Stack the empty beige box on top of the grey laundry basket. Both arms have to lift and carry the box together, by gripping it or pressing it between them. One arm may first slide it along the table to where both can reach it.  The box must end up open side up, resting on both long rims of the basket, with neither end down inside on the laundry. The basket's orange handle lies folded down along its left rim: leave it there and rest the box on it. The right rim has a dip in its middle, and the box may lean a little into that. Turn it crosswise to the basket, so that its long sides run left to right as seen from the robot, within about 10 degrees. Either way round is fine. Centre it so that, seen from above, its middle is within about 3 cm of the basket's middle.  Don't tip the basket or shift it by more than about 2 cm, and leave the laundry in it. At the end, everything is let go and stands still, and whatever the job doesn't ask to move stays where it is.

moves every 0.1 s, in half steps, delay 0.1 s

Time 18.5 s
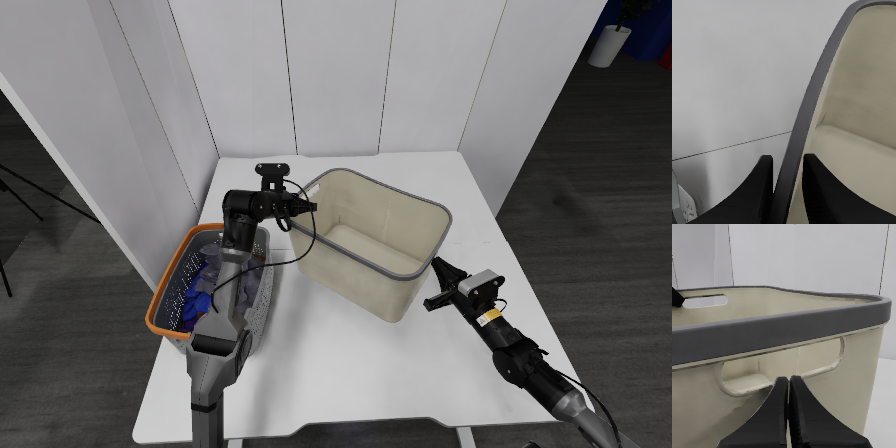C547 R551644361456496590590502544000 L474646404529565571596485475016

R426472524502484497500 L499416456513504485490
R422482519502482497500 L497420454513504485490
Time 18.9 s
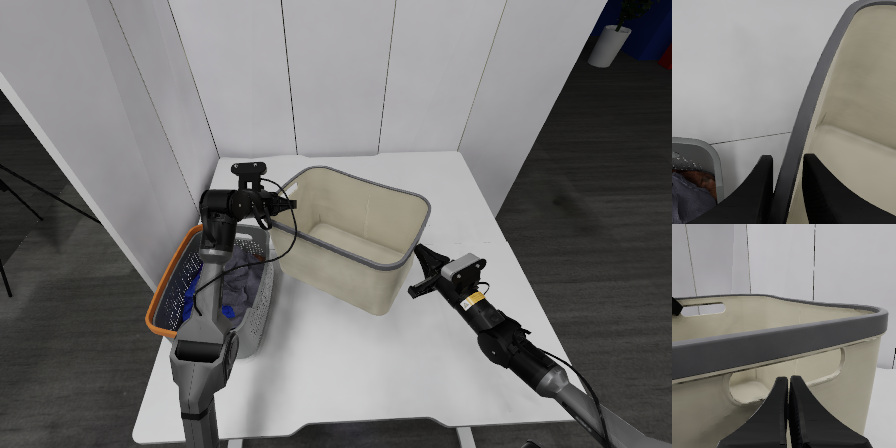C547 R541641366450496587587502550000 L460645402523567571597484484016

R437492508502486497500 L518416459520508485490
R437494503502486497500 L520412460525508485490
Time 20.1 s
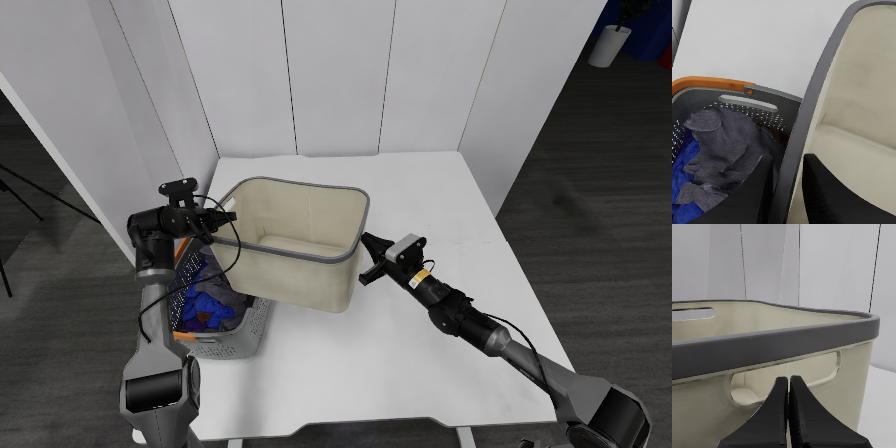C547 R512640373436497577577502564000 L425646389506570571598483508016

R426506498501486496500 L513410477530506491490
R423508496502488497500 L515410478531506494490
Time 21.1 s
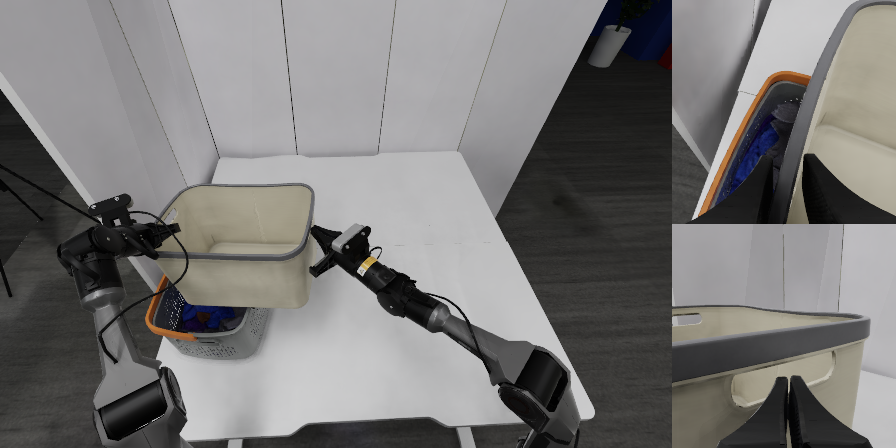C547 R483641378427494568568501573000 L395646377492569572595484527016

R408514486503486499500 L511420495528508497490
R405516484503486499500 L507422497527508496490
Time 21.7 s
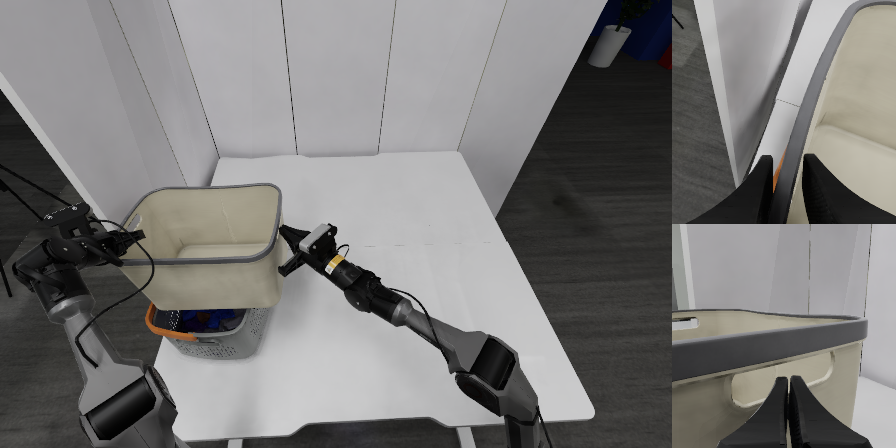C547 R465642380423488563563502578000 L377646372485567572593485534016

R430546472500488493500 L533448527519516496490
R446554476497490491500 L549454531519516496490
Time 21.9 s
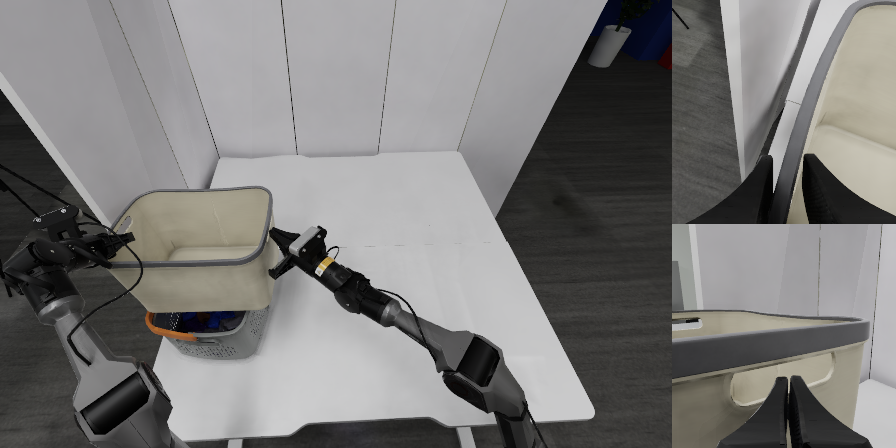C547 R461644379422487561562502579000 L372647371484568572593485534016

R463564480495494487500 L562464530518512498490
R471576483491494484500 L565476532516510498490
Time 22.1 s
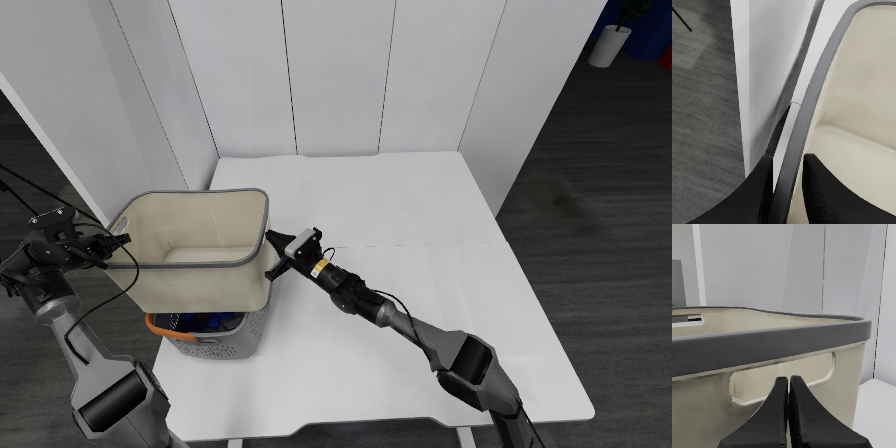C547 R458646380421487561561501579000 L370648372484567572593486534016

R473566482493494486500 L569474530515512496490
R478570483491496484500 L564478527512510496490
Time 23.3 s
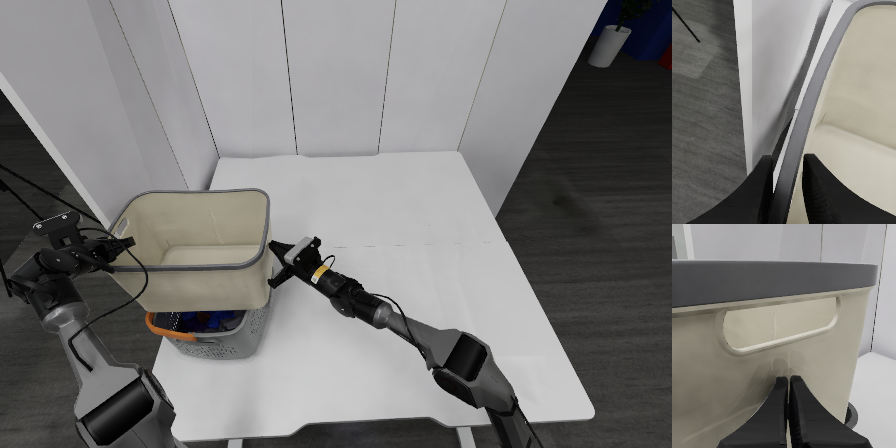C547 R458659382421496562562501579000 L370649371479564574592488536016

R498518496497500493500 L522486510506504499490
R498518496497498493500 L521486512506504499490
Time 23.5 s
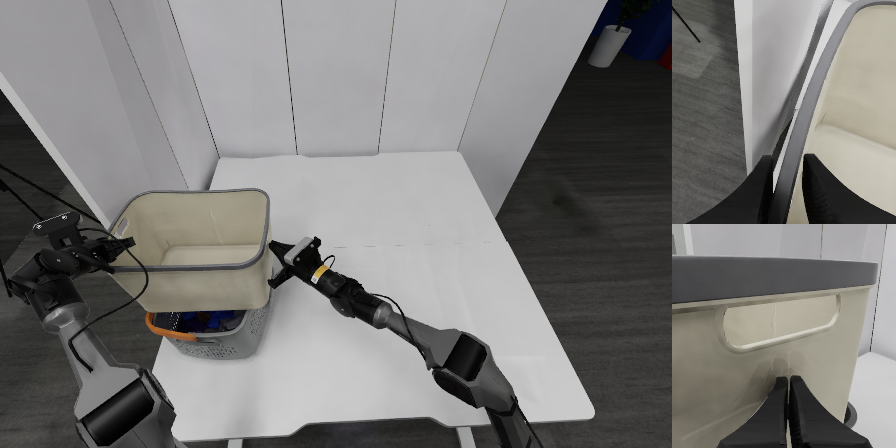C547 R458659382421497562562501579000 L371649371479564574592488536016

R498516496497498493500 L521486512506504499490
R499514494497500493500 L521486512506504499490
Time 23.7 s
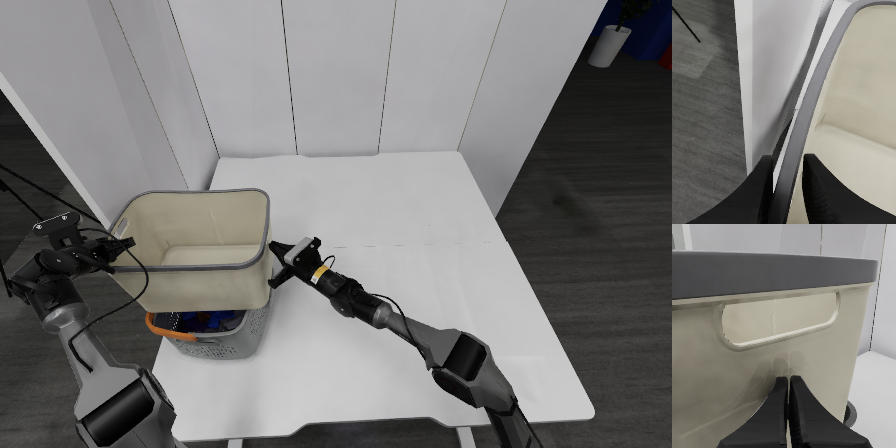C547 R458659382421497562562501579000 L371649371479564574592488536016

R499512494 L521488512504504498490
R498508496 L519488511504504498490
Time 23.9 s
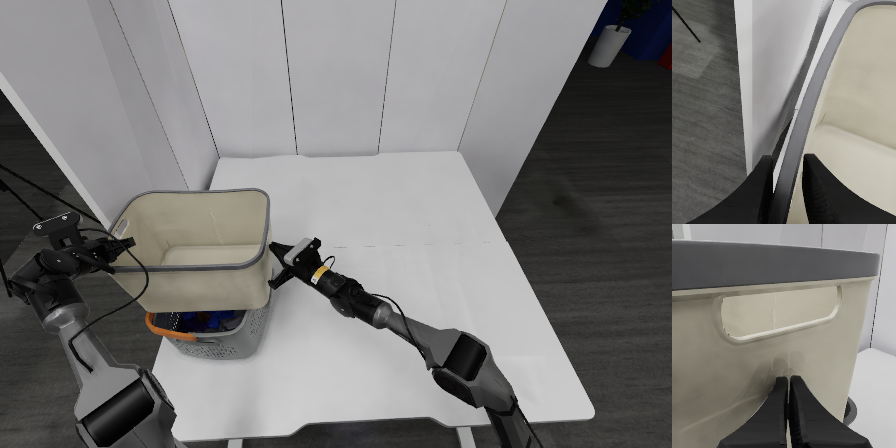C547 R458660382421498562562501579000 L371649371479564574592488536016

R498500496 L518488510
R497496493 L515488510
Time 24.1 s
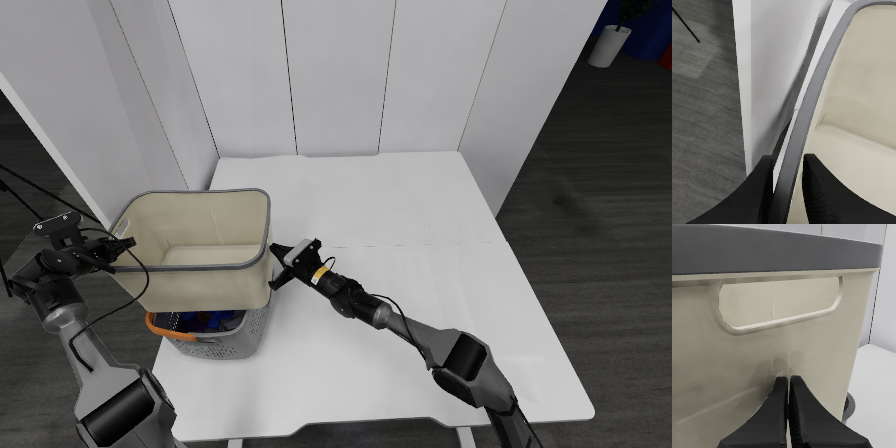C547 R458662382422500562562500578000 L371649371479564574592488536016

R497496493 L515490510
R496496495 L514490507
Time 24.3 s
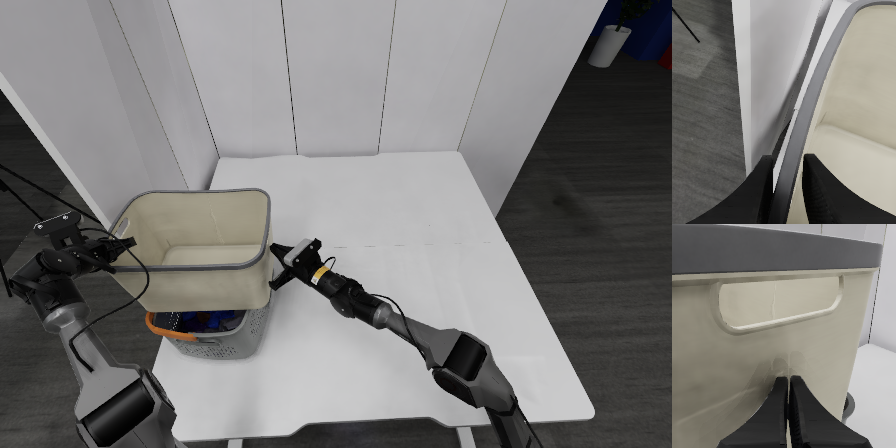C547 R458662382422500562562500578000 L371649371479564574592488536016

R496496495 L513490506
R494496494 L511490505
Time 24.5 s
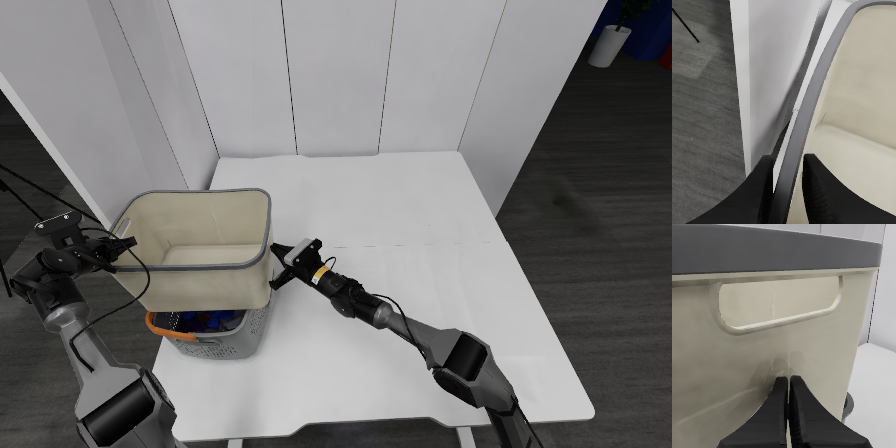C547 R459662382422500562562500578000 L371649371480564574593488536016

R494498494 L508490506
R494496494 L507490504
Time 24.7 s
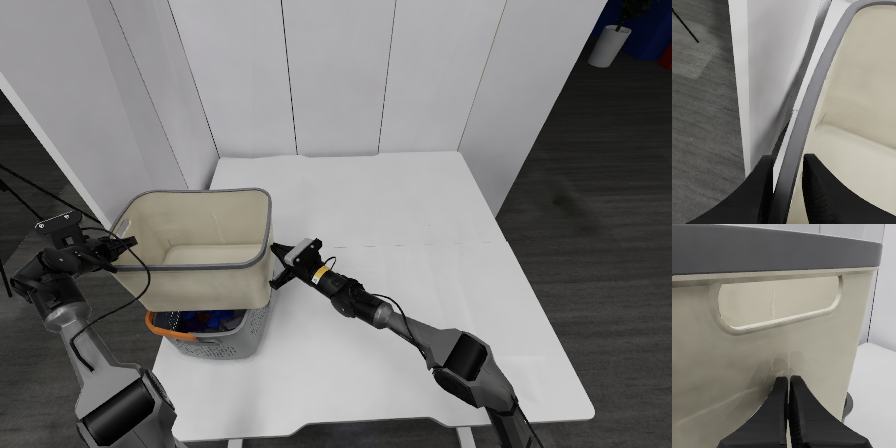C547 R459662383422501562562500578000 L371649372480563575593488536016

R494496494 L506490502
R494496494 L506490502
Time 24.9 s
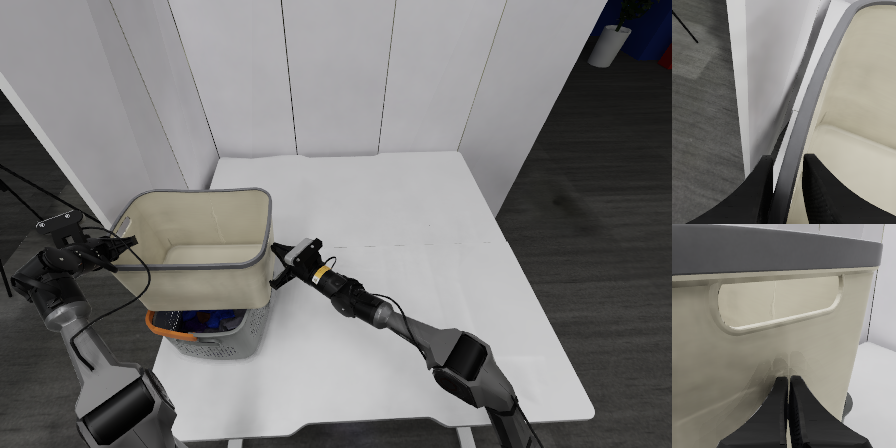C547 R459662383422501562562500578000 L371649372480563575593488535016

R494496494 L504492501
R494496494 L504492501
R494496494 L504492501
R494496494 L504492501
R494496494 L504492501
R494496494 L504492501
R494496494 L504492501
R494496494 L504492501
R494496494 L504492501
R494496494 L504492501
R496500495 L503496499
R498504496 L502502501
R498506499 L502506501
R500510500 L503510499498500499490
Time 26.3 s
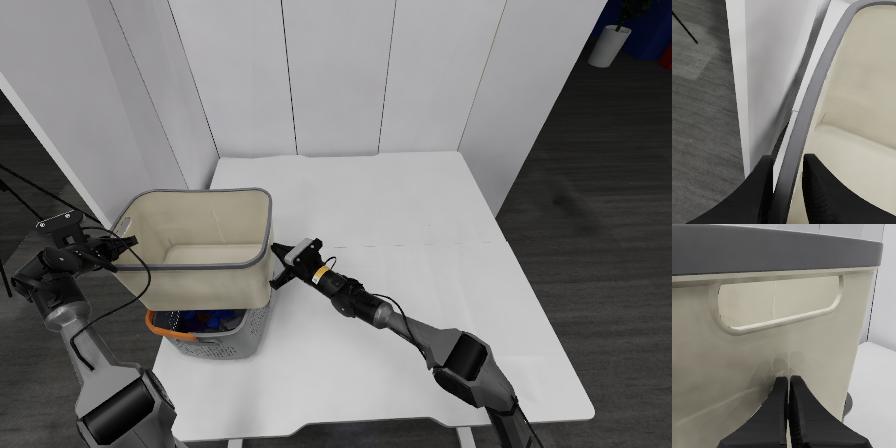C547 R459662383422501562562500578000 L372649372480563575593488535016

R510510492 L502510497
R520512485 L502510497
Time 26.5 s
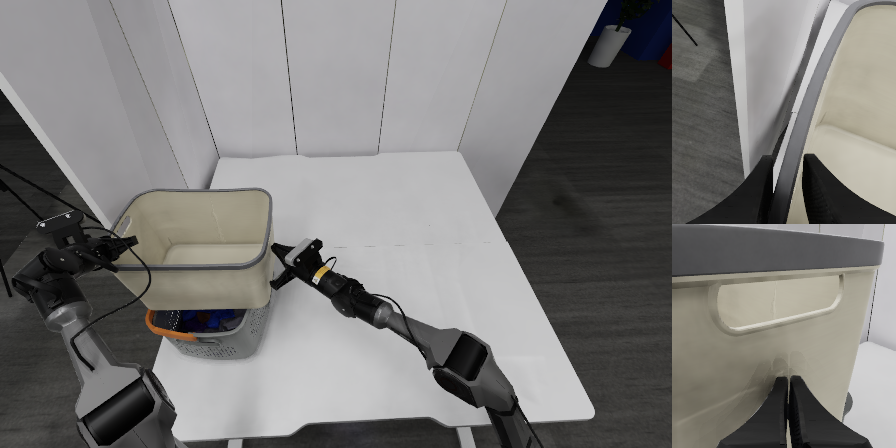C547 R459662383422501562562500578000 L372649373480563575593488535016

R516510487 L499510497498498499530
R509504494 L493508493498498499530
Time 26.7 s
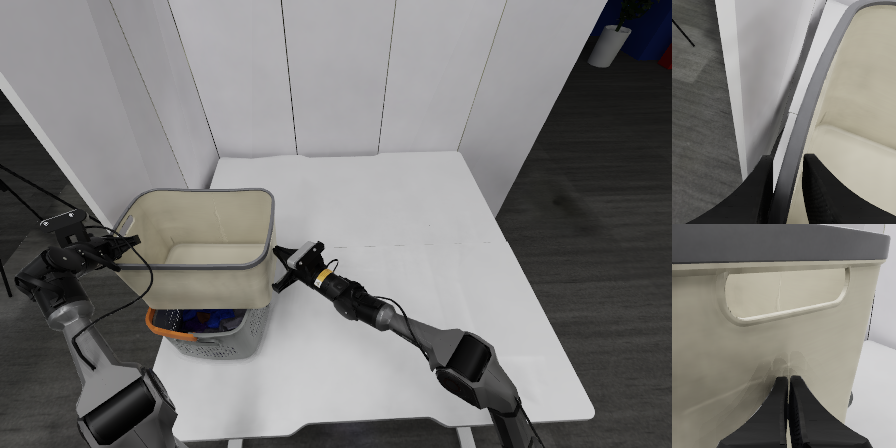C547 R460664381422501562562500578000 L373649374481562576593487533019

R507498500 L486510488497496501523
R508494503 L471514485494494506506
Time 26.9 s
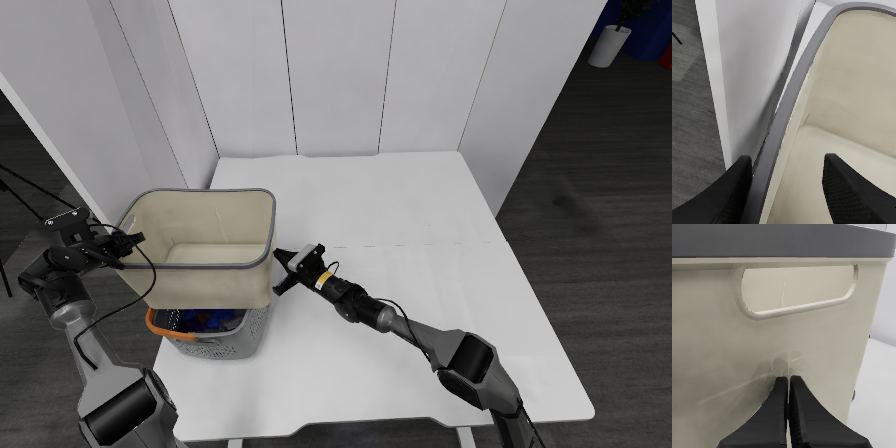C547 R460665380421501562562500579000 L376648374485562577593483532042

R507494504 L468514486494494508500
R508494506 L470514487494494508500
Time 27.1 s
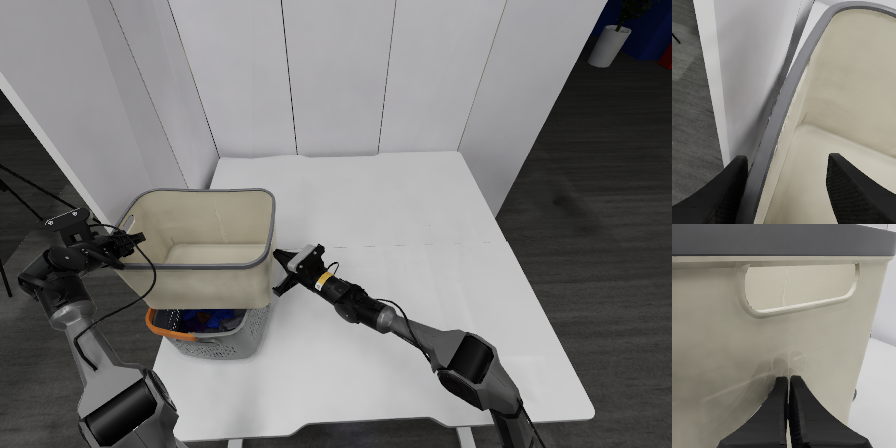C547 R460665380421501562562500579000 L377648374485562577593483532044

R509494508 L475510490496496507500
R521494502 L481492489501496506500
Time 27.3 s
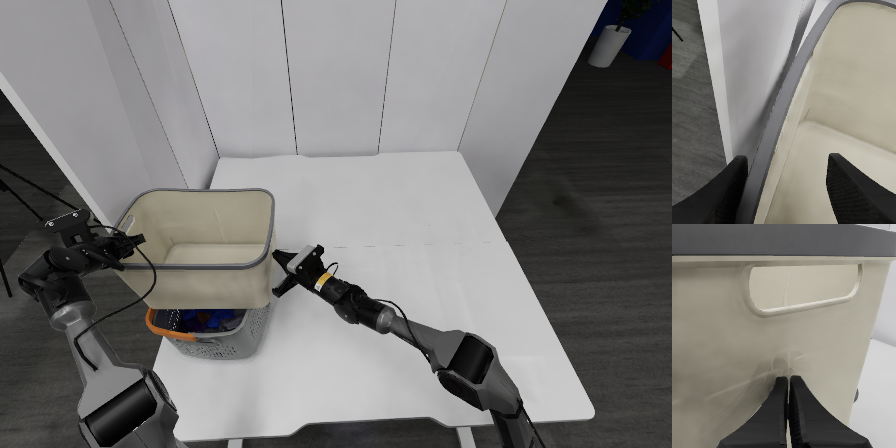C547 R460665379421501561561500579000 L376649374484563576593484533044

R531494494 L485478490507498504500
R544492484 L494462484513500506500
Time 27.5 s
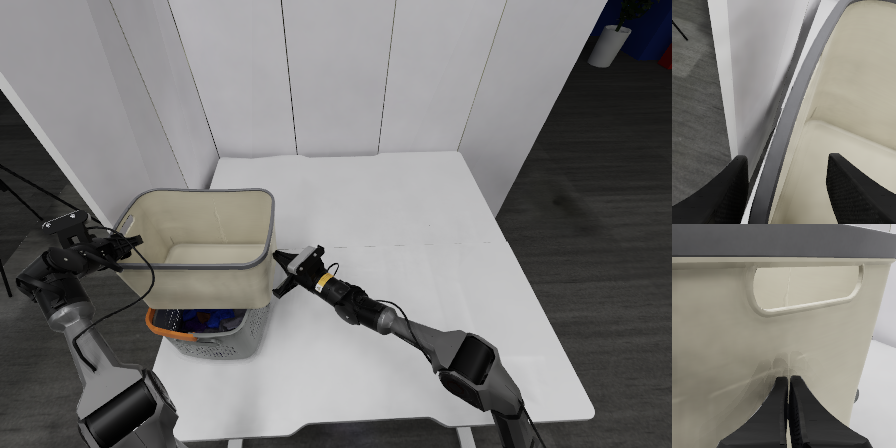C547 R461664378421501561561499579000 L375649372483563576593485534044

R553490478 L500446478517500507500
R560486475 L507442468520502509500
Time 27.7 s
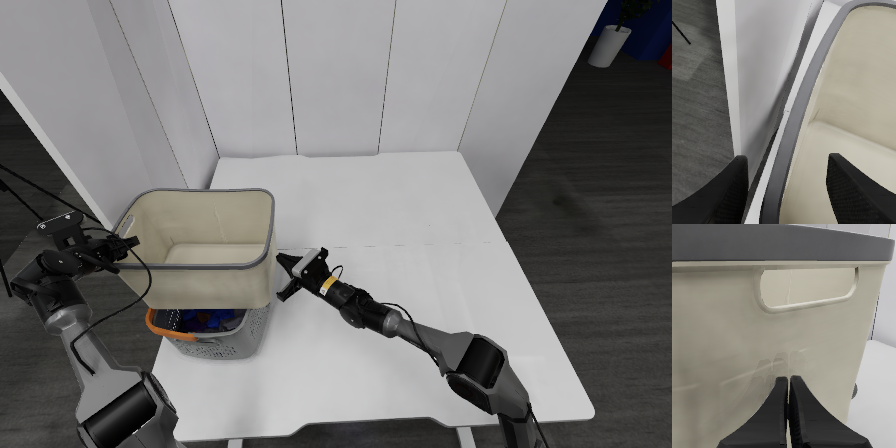C547 R463664376420501561561499580000 L374648371482562576593485534044

R559482477 L507446461519502511500
R553480483 L506454463517504511500
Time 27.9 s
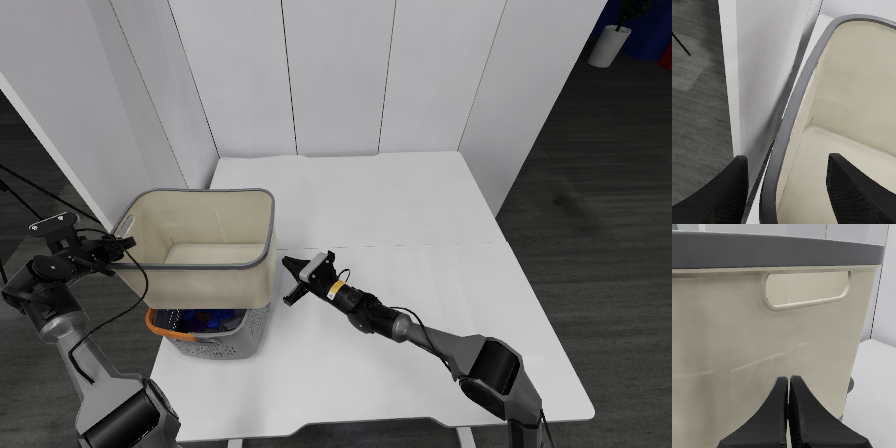C547 R468662372420500560560499580000 L375642368481558580593485532044

R541486494 L502466475513502509500
R536490497 L503474481510502510500
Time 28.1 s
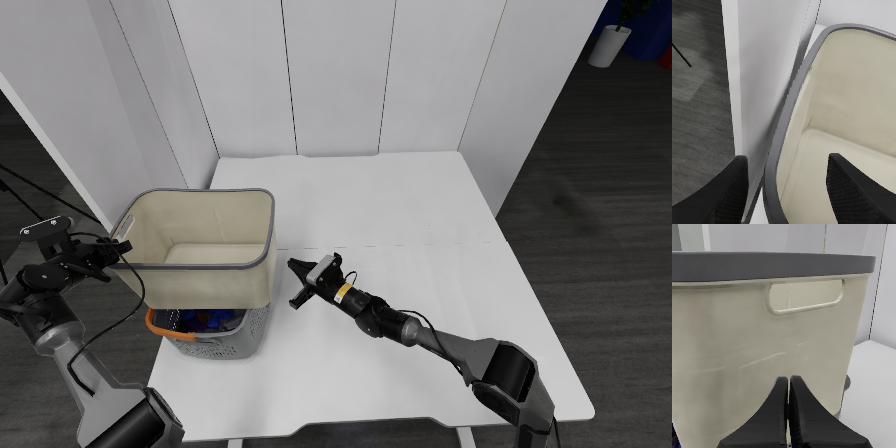C547 R471660369420500560560499580000 L376639364481554582594487531044

R532492500 L502478482509502508500
R531494501498506499500 L501480481507502507500
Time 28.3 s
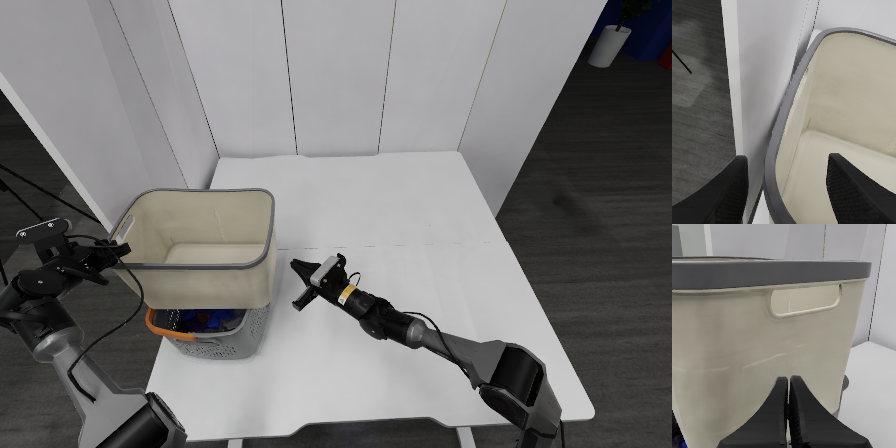C547 R473659368420500560560499580000 L376638362481553583595488530044

R527494504 L500480483507502507500
R524496504 L500482486507502504500
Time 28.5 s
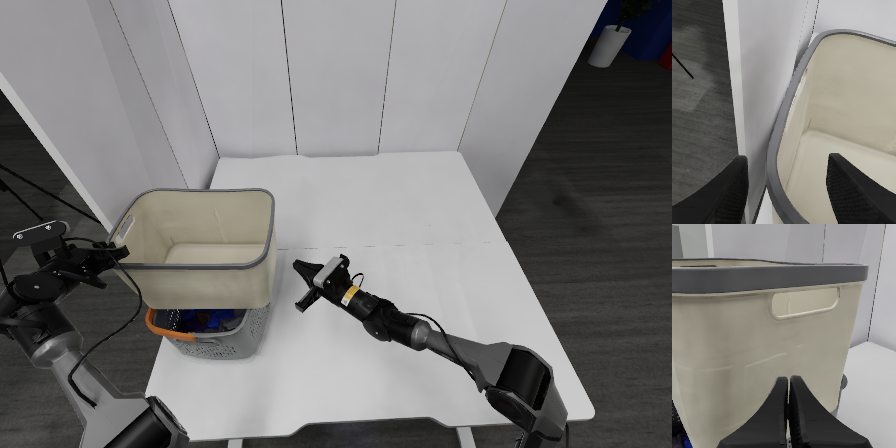C547 R474658367420499560560499580000 L376637361480551584595489529044

R523498506 L502484487507502504500
R523498506 L503486488507502504500
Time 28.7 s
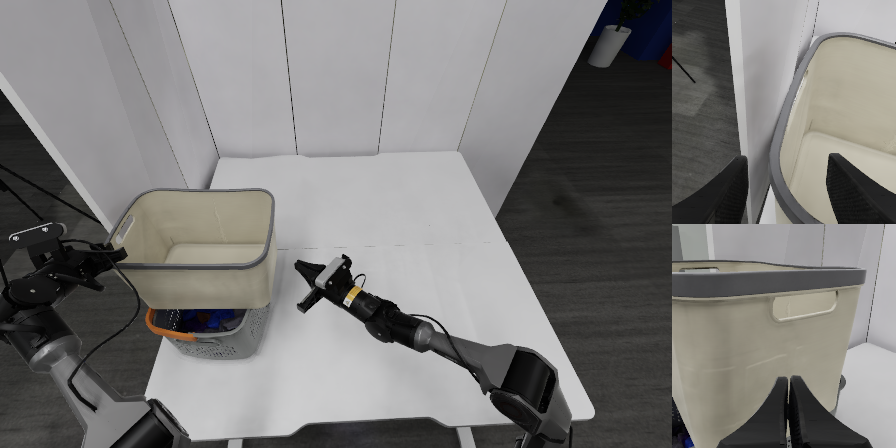C547 R475657366420499561561499580000 L376636359480550584595490529044

R523498506 L506488487505502503500
R519502511 L503488492
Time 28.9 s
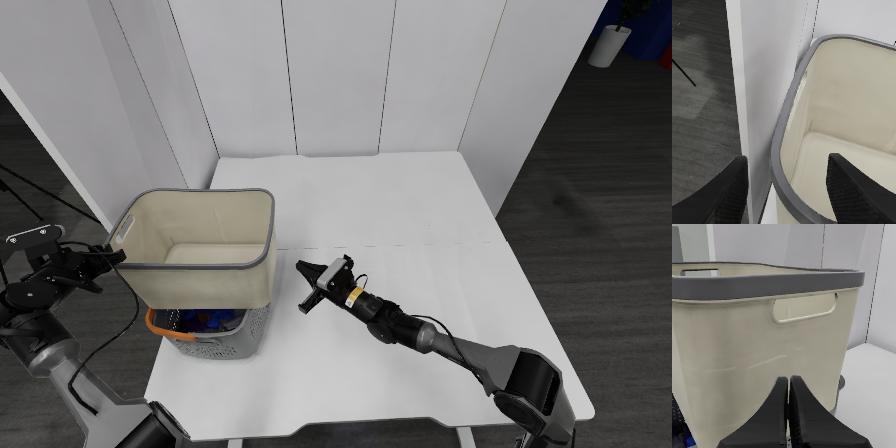C547 R476656365420499561561499580000 L377635358479549585595491528044

R515504513 L501492498
R513508513 L502494501
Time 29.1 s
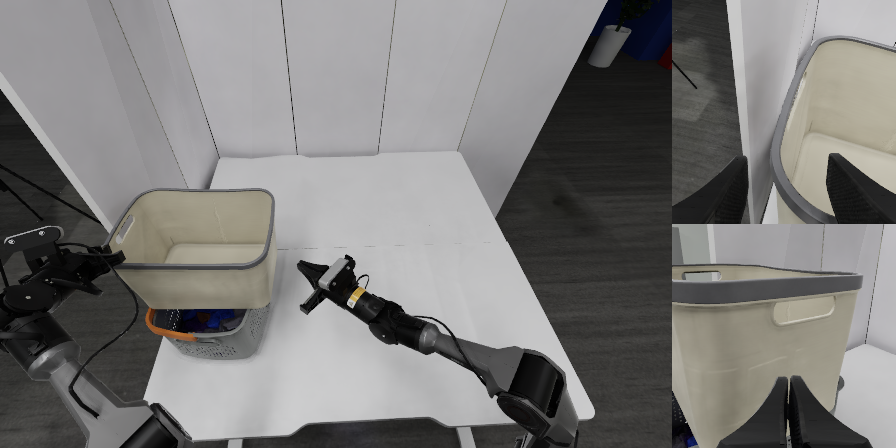C547 R477656364420499561561499580000 L377634357479548585596491528044

R512508515497504498500 L502494501
R512508515 L502494501
R512508515496504499500 L502494501
R510506514 L502496501
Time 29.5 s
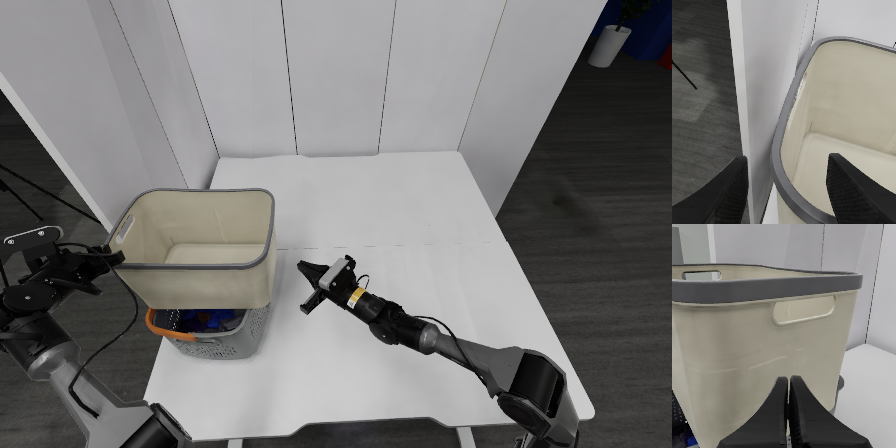C547 R477656364420499561561499580000 L377634357479548585596491528044

R509506511
R506504509
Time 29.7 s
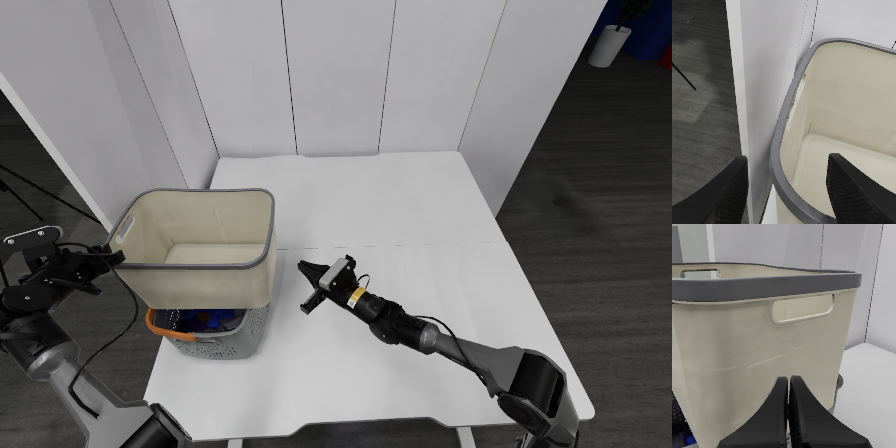C547 R477656365421499561561499579000 L377634357479547586596491528044

R504502505
hold
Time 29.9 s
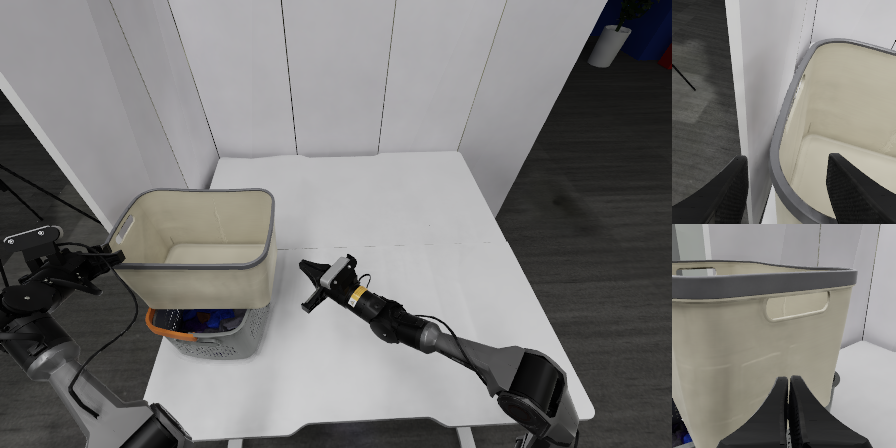C547 R478656366421500561561499579000 L377634357480547586596491528044

hold
hold
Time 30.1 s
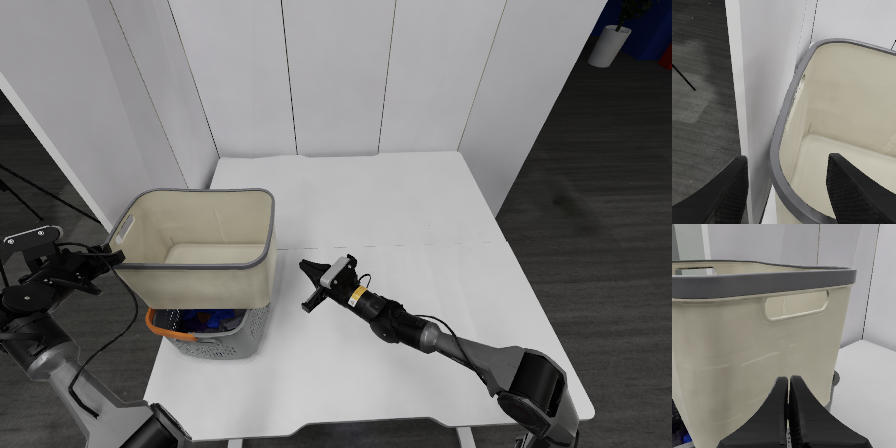C547 R478657366421500562562499579000 L377634357480547586596491528044

hold
hold
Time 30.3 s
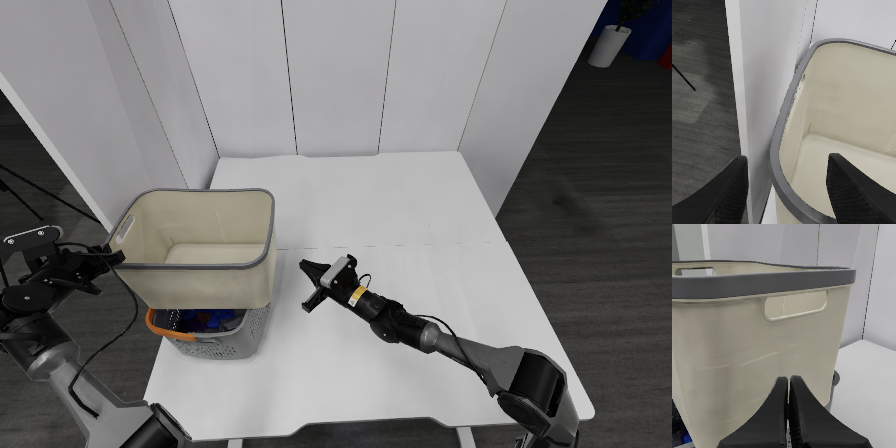C547 R478656366421500562562500579000 L377634357480547586596491528044

hold
hold
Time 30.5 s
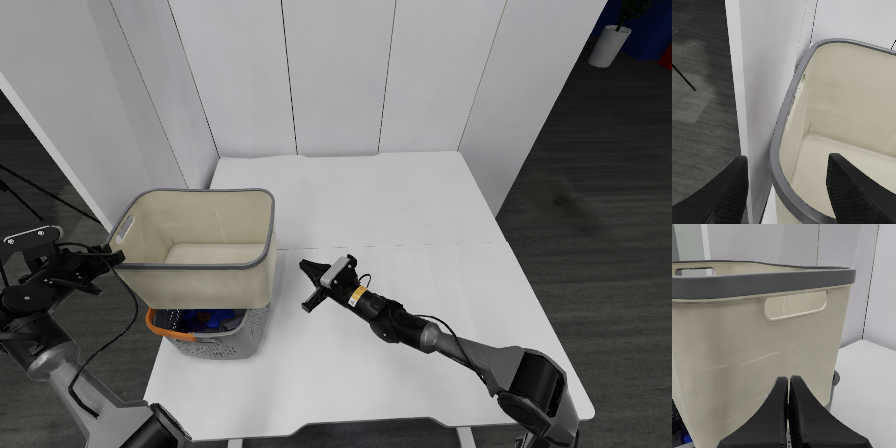C547 R478656366421500562562500579000 L377634357480547586596491528044

hold
hold
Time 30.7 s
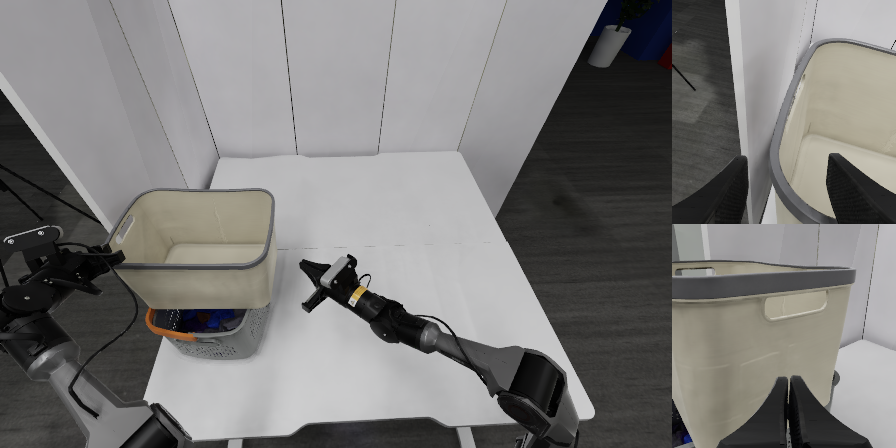C547 R478656366421500562562500579000 L377634357480547586596491528044

hold
hold
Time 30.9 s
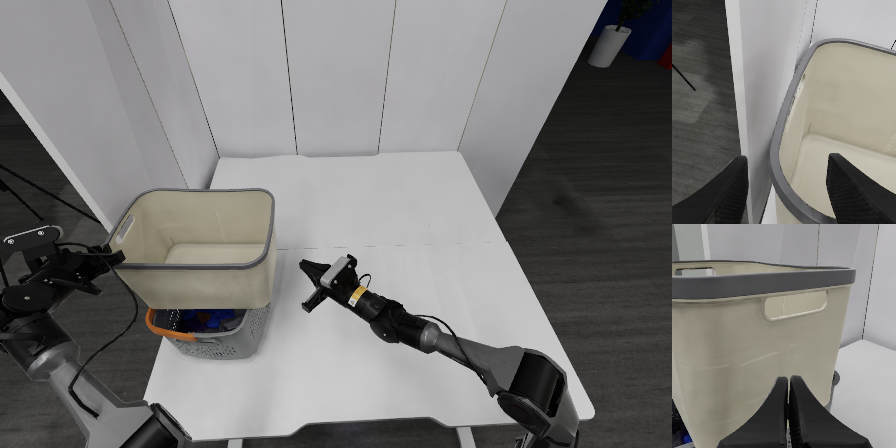C547 R478656366421500562562500579000 L377634357480547586596491528044

hold
hold
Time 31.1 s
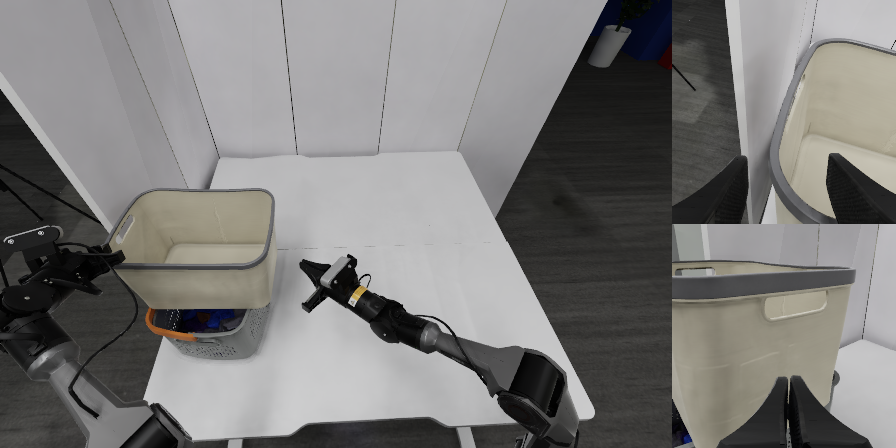C547 R478656366421500562562500579000 L377634357480547586596491528044

done
